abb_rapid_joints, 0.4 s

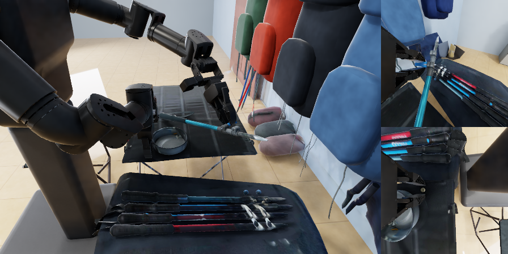R joints -45 -11 88 -83 52 -11 78, 274 67 20, 0 0 -100, 4 100 0, 27. L joints -69 31 -87 -63 -20 -26 -21, 579 7 194, 33 -69 -65, -38 53 -76, 18. Camera 384 -659 627, 7 83 -56, 100 -8 0
T_ROB_R: MoveAbsJ [-44.9,-11.3,88.1,-82.9,51.6,-11.3,77.6], vmax, fine, tool0;
T_ROB_R: g_MoveTo 27.4;
T_ROB_L: MoveAbsJ [-68.9,30.9,-87.1,-63.1,-20.2,-25.6,-21.1], vmax, fine, tool0;
T_ROB_L: g_MoveTo 17.7;

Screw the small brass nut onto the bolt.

T_ROB_R: MoveAbsJ [-44.8,-10.9,88.4,-81.7,51.9,-11.6,76.7], vmax, fine, tool0;
T_ROB_R: g_MoveTo 26.5;
T_ROB_L: g_MoveTo 0.0;
